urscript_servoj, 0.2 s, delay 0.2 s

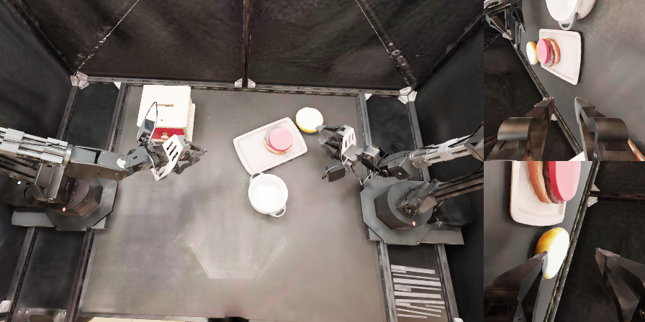R joints -44 -4 80 -4 -52 -91, 211 -244 83, 60 68 -42, 26 33 91, 50. L joints 0 -17 52 -103 -28 -2, 96 110 157, 47 -64 -61, -29 54 -79, 25. Camera -199 -5 871, 37 0 -93, 4 -100 2
servoj([-0.7728, -0.0765, 1.3977, -0.0645, -0.9132, -1.5896]) # right
rq_move(37) # right
servoj([-0.0084, -0.2895, 0.9162, -1.7983, -0.4968, -0.0377]) # left
rq_move(148) # left

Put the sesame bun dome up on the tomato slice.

servoj([-0.8407, -0.0708, 1.3739, -0.0238, -0.8414, -1.5887]) # right
rq_move(2) # right
rq_move(150) # left
